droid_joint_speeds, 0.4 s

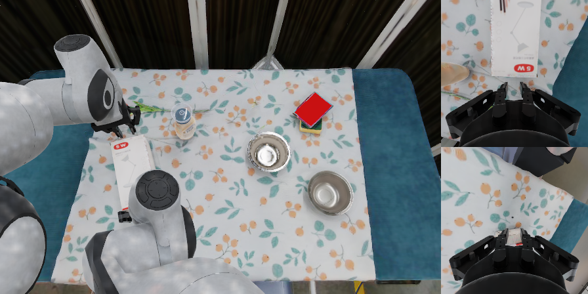R joints 62 15 -7 -136 38 161 135, 318 198 88, -1 29 -96, -34 90 28, 30. L joints 4 24 2 -117 -4 133 121, 563 302 80, -12 -5 -99, -39 92 1, 30. Camera 224 -1 843, 37 2 -93, 7 -100 1

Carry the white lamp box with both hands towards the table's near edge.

[-0.04, 0.07, 0.05, 0.02, 0.06, 0.02, -0.07, 0.65, 0.00, 0.04, -0.01, -0.03, 0.00, 0.06, 0.00, 0.65]
